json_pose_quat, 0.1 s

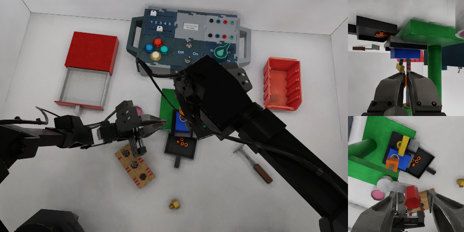R 330 -13 226, 0 0 -100, -91 -42 -1, 40. L 339 53 91, 35 -86 -37, 92 38 -1, 2. Camera 154 16 774, 29 1 -96, 9 -100 1
{"right": {"position": [0.330, -0.013, 0.226], "rotation": [0.002, -0.842, 0.539, -0.001], "gripper": 0.040}, "left": {"position": [0.339, 0.053, 0.091], "rotation": [0.465, 0.459, 0.688, -0.315], "gripper": 0.002}}

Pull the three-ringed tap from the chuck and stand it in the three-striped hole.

{"left": {"position": [0.339, 0.053, 0.103], "rotation": [0.492, 0.424, 0.697, -0.303], "gripper": 0.003}}
